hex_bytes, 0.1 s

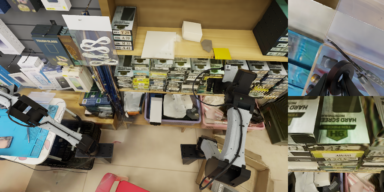R 361 619 458, 4 57 82, 100 -1 -4, 98. L -756 816 441, -11 95 30, 94 0 34, 17. Camera 874, -1 86 52, 100 1 0

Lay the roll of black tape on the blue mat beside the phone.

8008008008008008000007EB80B7C67F97F87FCDF6
